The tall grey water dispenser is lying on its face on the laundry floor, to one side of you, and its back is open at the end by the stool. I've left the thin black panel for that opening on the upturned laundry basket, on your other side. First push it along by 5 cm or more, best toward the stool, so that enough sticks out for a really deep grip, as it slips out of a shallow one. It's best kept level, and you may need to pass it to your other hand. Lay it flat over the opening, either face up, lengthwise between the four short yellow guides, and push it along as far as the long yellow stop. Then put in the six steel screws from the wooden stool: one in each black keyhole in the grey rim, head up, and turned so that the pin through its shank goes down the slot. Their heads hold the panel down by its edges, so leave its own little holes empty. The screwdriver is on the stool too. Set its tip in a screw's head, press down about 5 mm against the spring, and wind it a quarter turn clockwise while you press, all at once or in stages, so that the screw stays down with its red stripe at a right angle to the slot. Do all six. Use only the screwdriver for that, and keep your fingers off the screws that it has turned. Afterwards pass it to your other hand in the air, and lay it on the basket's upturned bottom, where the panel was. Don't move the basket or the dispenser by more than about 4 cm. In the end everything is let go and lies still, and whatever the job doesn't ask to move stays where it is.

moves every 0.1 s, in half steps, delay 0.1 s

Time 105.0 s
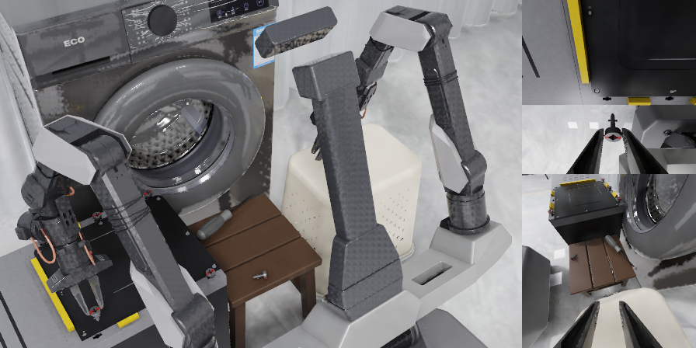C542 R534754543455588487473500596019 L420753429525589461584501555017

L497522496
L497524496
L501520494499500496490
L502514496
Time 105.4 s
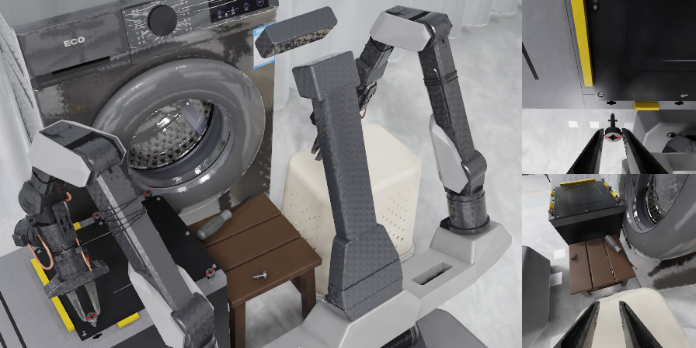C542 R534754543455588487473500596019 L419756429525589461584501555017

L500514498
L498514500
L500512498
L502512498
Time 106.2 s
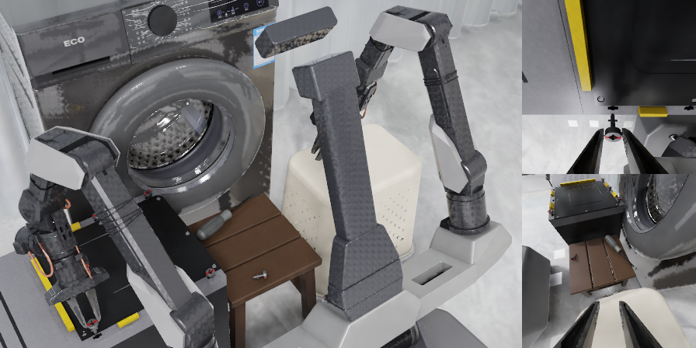C542 R534754543455588487473500596019 L418760428526588460584500555017

hold
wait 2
L502504502500502502490
L501508506502504502490
L501512504
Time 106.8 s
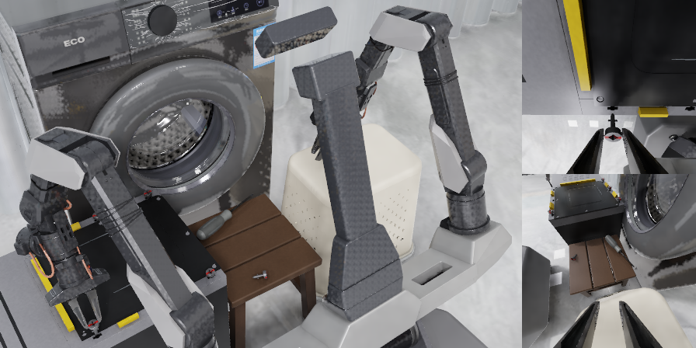C542 R534754543455588487473500596019 L418761428525588460584501555017

L502512502
L502512500
L502514500
L502514498
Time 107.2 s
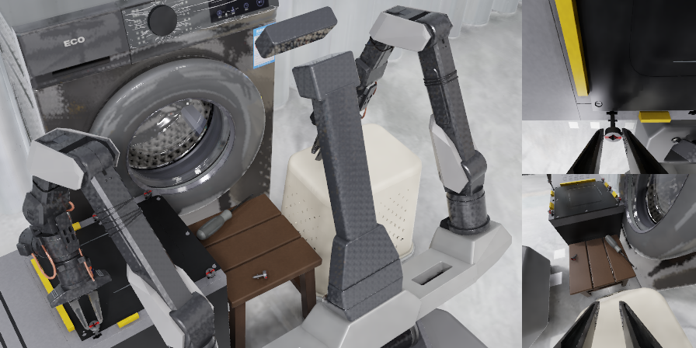C542 R534754543455588487473500596019 L418763429524589461584501554017

L502514498
L502514500
L502514502
L500516502
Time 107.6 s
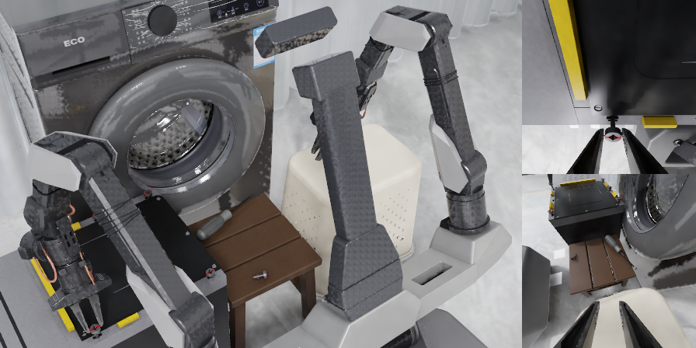C542 R534754543455588487473500596019 L418765428524589460584501554017

L500516502
L500512502
L502506502
hold
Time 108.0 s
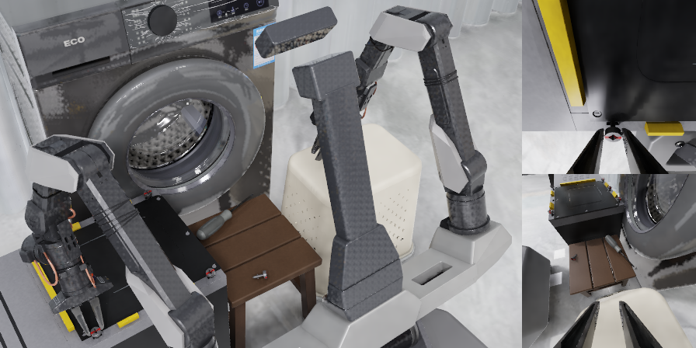C542 R534754543455588487473500596019 L418768428524588460584501554017

hold
hold
L500500502500500500514
L500500500500500500512
L500500500500500500509
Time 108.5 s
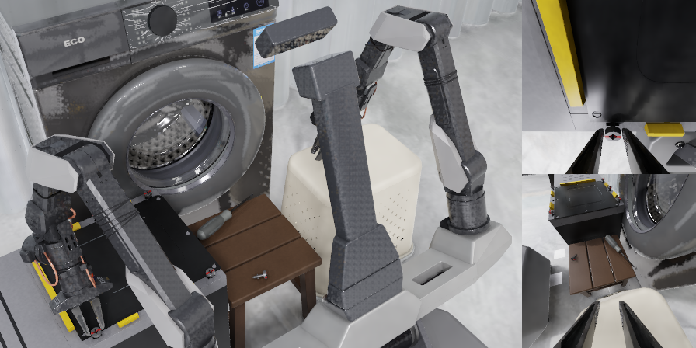C542 R534754543455588487473500596019 L418768429524588460584501554023

hold
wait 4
L496478498
L495456495
L526442517503492508500
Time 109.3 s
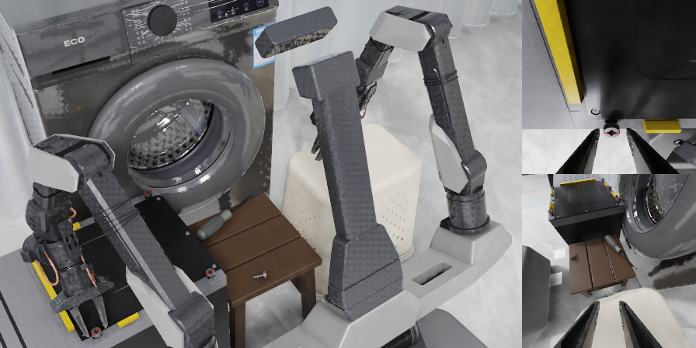C542 R534754543455588487473500596019 L419766428525588459584500554028

L553440543508484517500
L572458552512484518500
L569476545510486515500
L562490538508488513500
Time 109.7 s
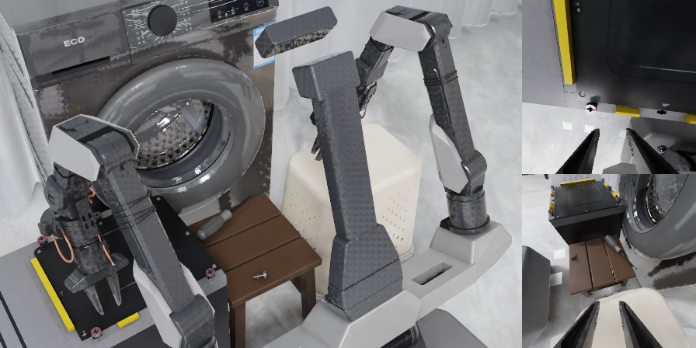C542 R534754543455588487473500596019 L428757435520592466576507564028

L562494538508488513500
L563496540508486515500
L552498533507492511500
L552500533509492511500
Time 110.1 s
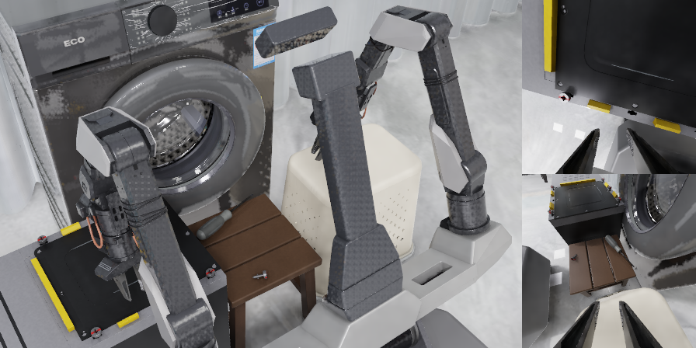C542 R534754543455588487473500596019 L439756443514595473567511574028

L558502538508486515500
L549500528507494511500
L549504528507494509500
L554506533506486513500
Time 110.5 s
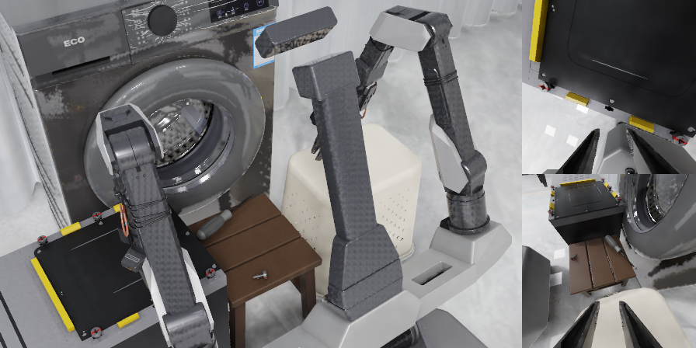C542 R534754543455588487473500596019 L449757450507597479558513580028

L549506528507494509500
L551508529507494509500
L556510533506486515500
L553510529505492511500
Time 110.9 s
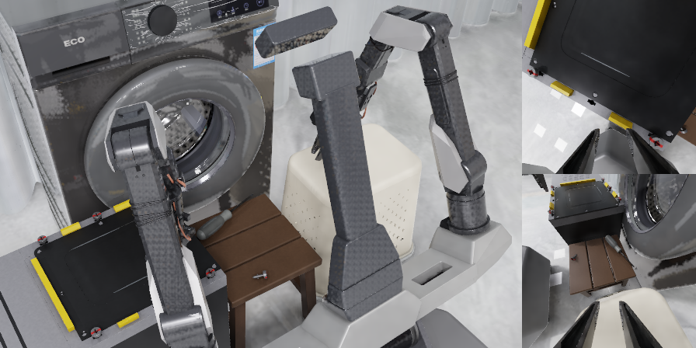C542 R534754543455588487473500596019 L458758456500599484547514587028

L552512531505492509500
L555514539506486513500
L558514538506490513500
L560516536506490513500
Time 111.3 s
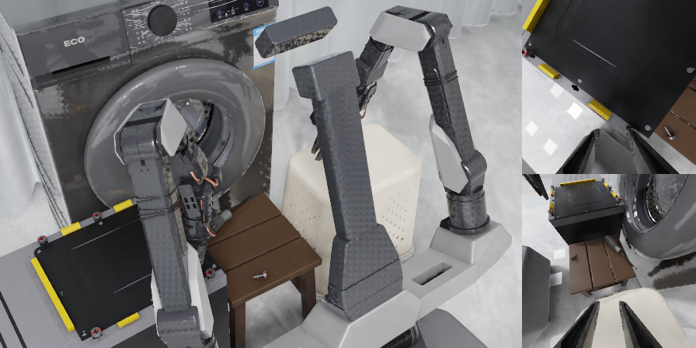C542 R534754543455588487473500596019 L468760462493599487536515592028

L562518538506488513500
L565520541506488513500
L564524538506488515500
L564528538506488515500
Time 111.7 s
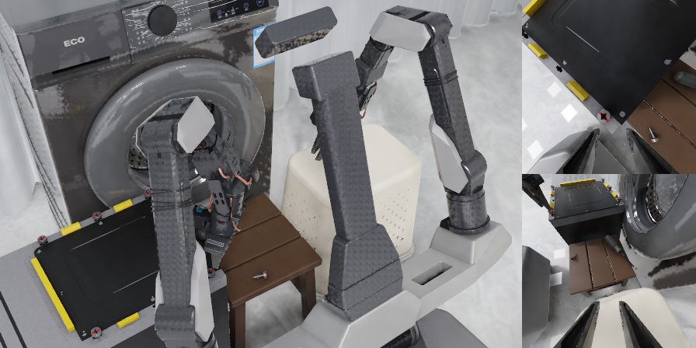C542 R534754543455588487473500596019 L479764469484598491524513596028

L566530537504488515500
L543520524501494508500
L543522524503494508500
L549524530506486513500
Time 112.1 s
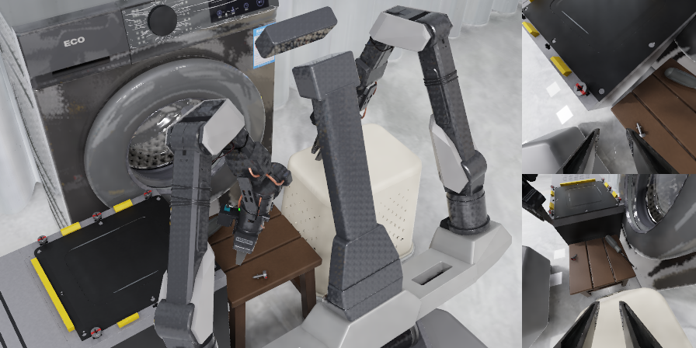C542 R534754543455588487473500596019 L489768475476597493514511598028

L564534536506486515500
L544526522501494508500
L541528523503494508500
L545530530504488513500
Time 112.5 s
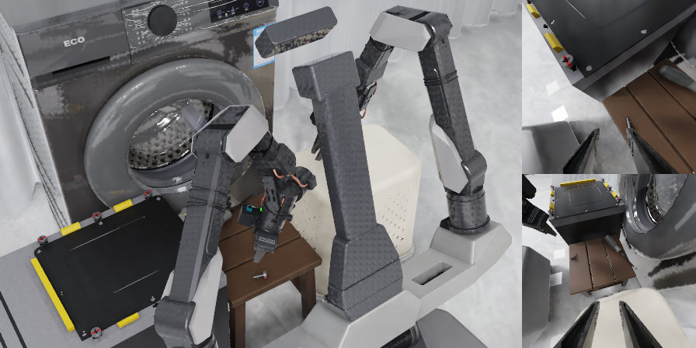C542 R534754543455588487473500596019 L498773481469595494504508600028

L554538531505490511500
L553546527504490513500
L549546530506488513500
L537536523503492508500
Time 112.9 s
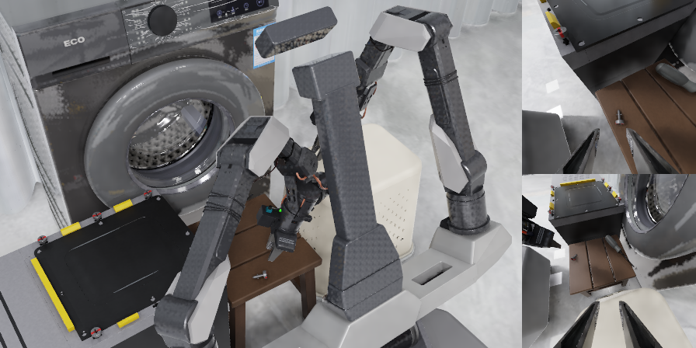C542 R534754543455588487473500596019 L506779487462592494494504600028

L528536518501494506500
L522536519503492506500
L522538519503494506500
L513528508
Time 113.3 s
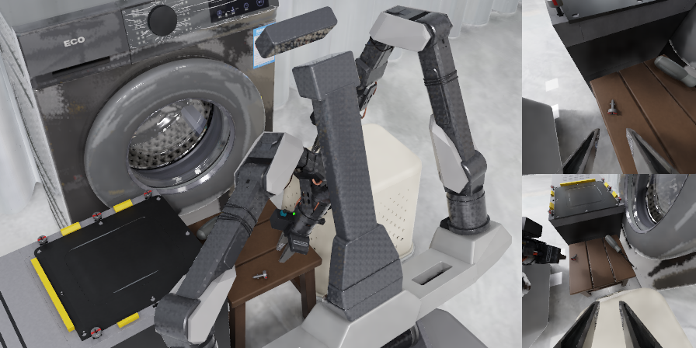C542 R534754543455588487473500596019 L512786491458591494488501599028

L498522502
L488516500
L484514502
L482514500
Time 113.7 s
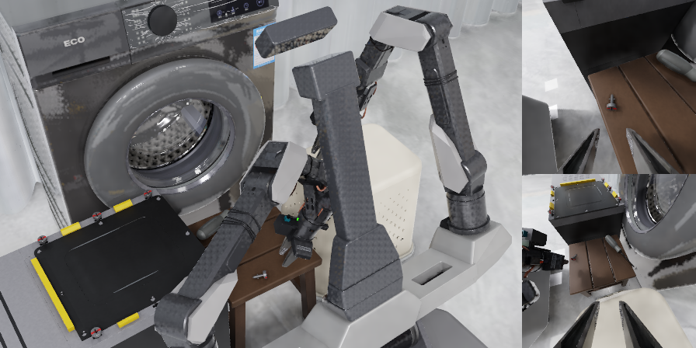C542 R534754543455588487473500596019 L513790491458590494488501599028

L486508500500498502500
L488508500
L488510502
L488508500
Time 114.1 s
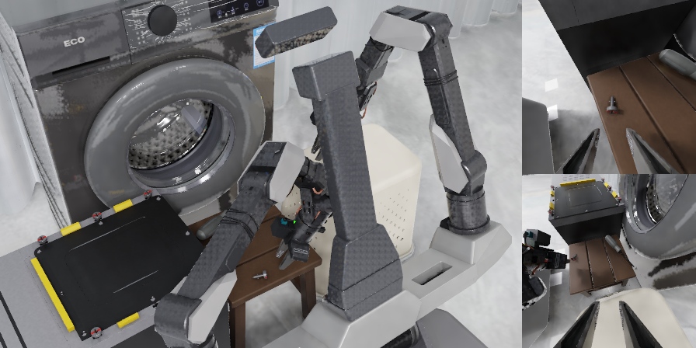C542 R534754543455588487473500596019 L511792491457590494487500599028

L488506500
L490506501
L492504503
L492502503
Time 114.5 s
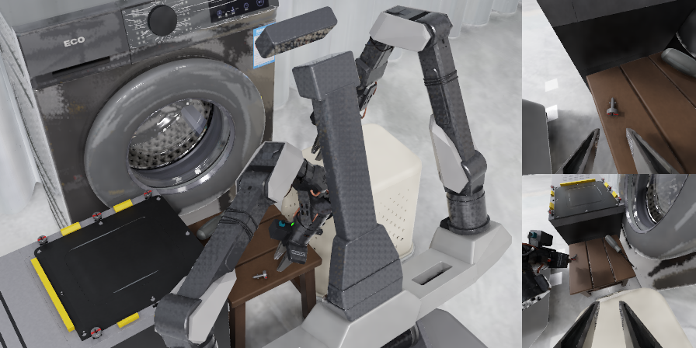C542 R534754543455588487473500596019 L510793491457590494487501599028

L494500503
L494500501
L496500501
L496500501
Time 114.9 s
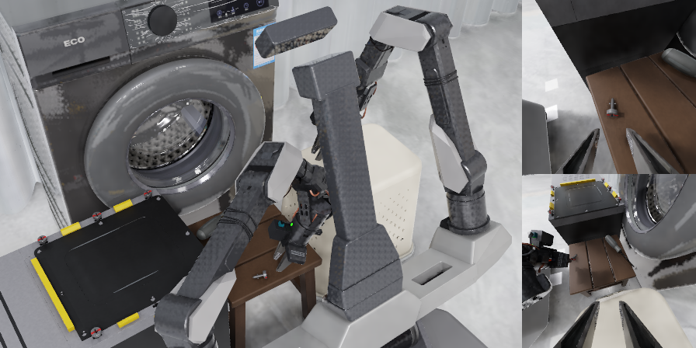C542 R534754543455588487473500596019 L509793491457590494487501599028

L496500503
hold
hold
hold
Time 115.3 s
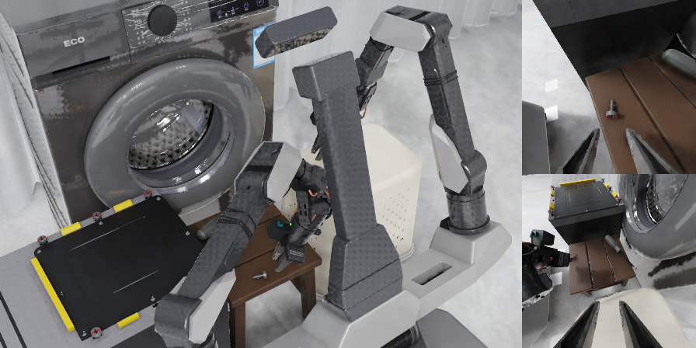C542 R534754543455588487473500596019 L509794491457590494487501599028

hold
L490512497
L482522496500502500500
L483518494
L485516494
L488516496500502500500
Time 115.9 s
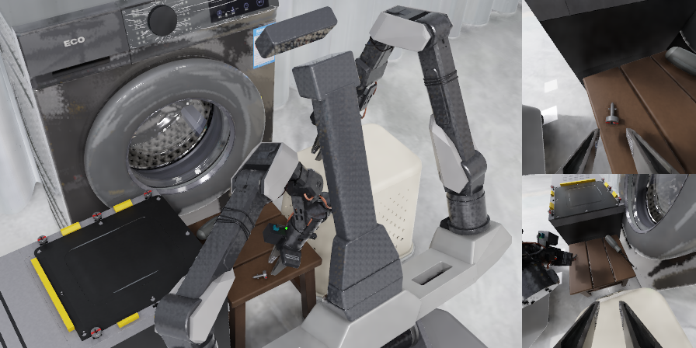C542 R534754543455588487473500596019 L506797491457590494488501599028

L486518496
L488512496
L490510497
L492510497
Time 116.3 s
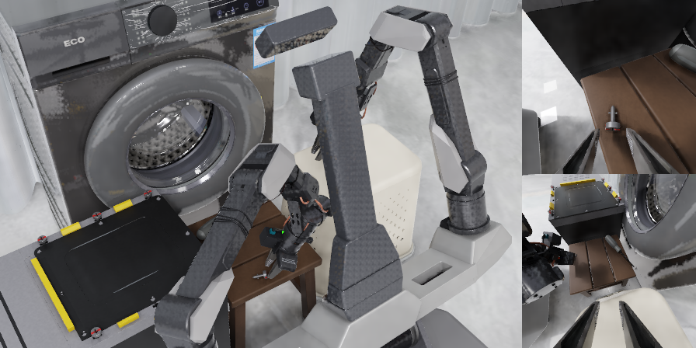C542 R534754543455588487473500596019 L504799490457590495489501599028

L492510497
L492510499
L492512499
L492510497
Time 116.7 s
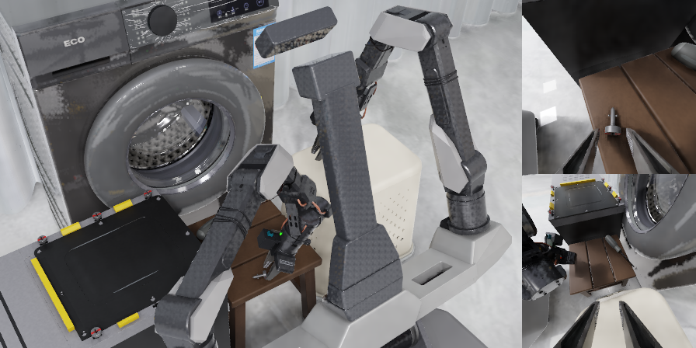C542 R534754543455588487473500596019 L503801490457590495489500599028

L496506498
L498504498
L500502498500500500473
L500502498500500500473
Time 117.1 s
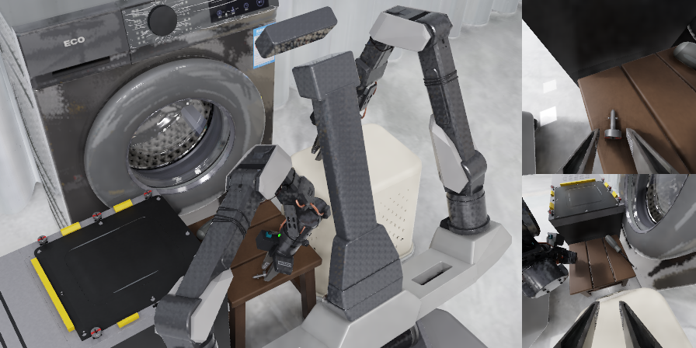C542 R534754543455588487473500596019 L502801490457590495489500599022

L500502498500500500485
L500502498500500500485
L500502498500500500485
hold
hold
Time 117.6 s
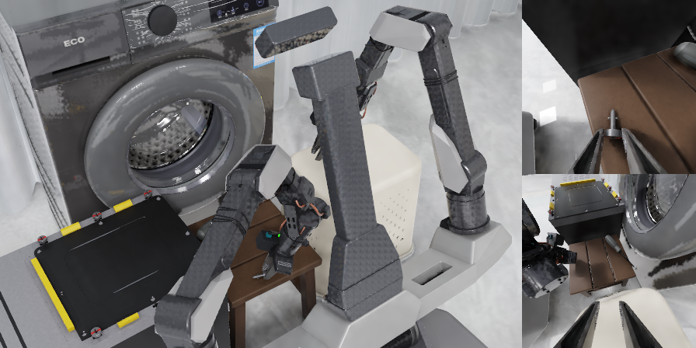C542 R534754543455588487473500596019 L502801490457590495489500599017

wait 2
R499502494494512497524 L502480500
R500504486489524495524 L504458501
R498508471481542492514 L492420497499504496490
R497512459473554489500 L489388495499508490490
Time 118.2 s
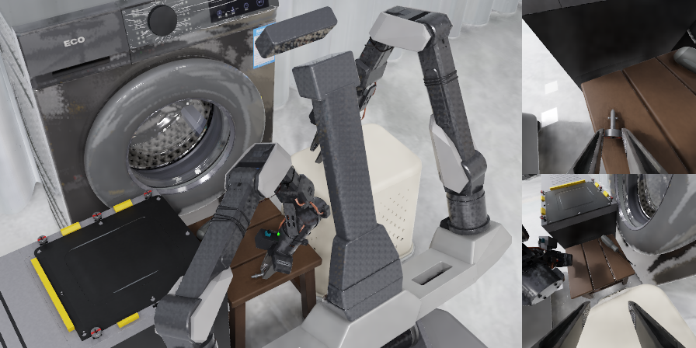C542 R533754542455589488487506599041 L501798489456590493489502599017

R496514455471556488500 L472378486494514481490
R493512459471558488500 L464380481493518473490
R489514462471558488500 L449390471490520468490
R486516464469558488500 L438396466488520466490
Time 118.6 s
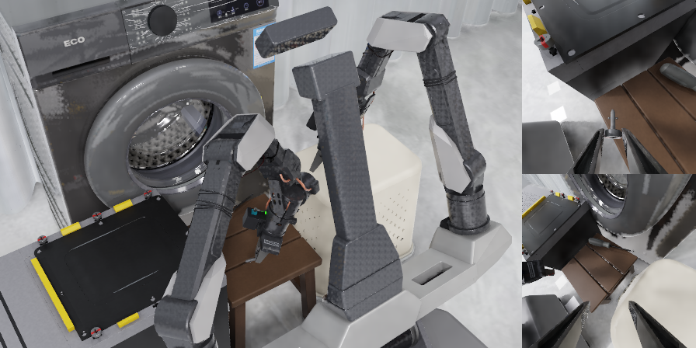C542 R532756535458590489532526591041 L497778484469595492503510600017

R481520471470558486500 L428406461487522462490
R479520477472560486500 L427414456487524460490
R470522484473562487500 L423430456485524462490
R459520491475560487500 L425440454485524462490
